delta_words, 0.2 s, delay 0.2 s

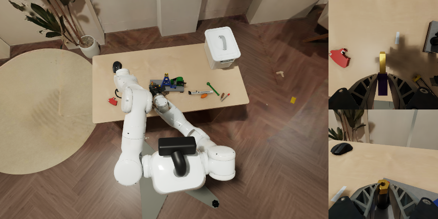R -97 1205 627, -32 40 86, 94 0 35, 20. L -241 1134 522, -4 99 13, 98 1 21, 16. Camera 1280, 0 94 33, 100 0 0

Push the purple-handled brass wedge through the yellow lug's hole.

R right 1 down 1 near 19 ccw 2 close 20 L right 0 close 16
